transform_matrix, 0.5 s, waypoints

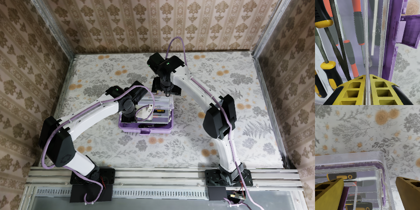R 356 -33 171, 23 3 -97, -11 -99 -6, 75. L 250 124 130, 20 1 -98, -98 3 -20, 2. Camera -150 -38 954, 48 5 -87, 2 -100 -5
right matrix: 0.966 -0.112 0.231 0.356 -0.124 -0.992 0.035 -0.033 0.225 -0.062 -0.972 0.171; gripper: 0.075
left matrix: -0.029 -0.979 0.200 0.250 -1.000 0.031 0.006 0.124 -0.012 -0.200 -0.980 0.130; gripper: 0.002

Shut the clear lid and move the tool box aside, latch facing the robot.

right matrix: 0.968 -0.084 0.237 0.334 -0.099 -0.994 0.053 -0.033 0.231 -0.074 -0.970 0.173; gripper: 0.076
left matrix: -0.018 -0.973 0.231 0.257 -1.000 0.020 0.008 0.122 -0.013 -0.231 -0.973 0.133; gripper: 0.000
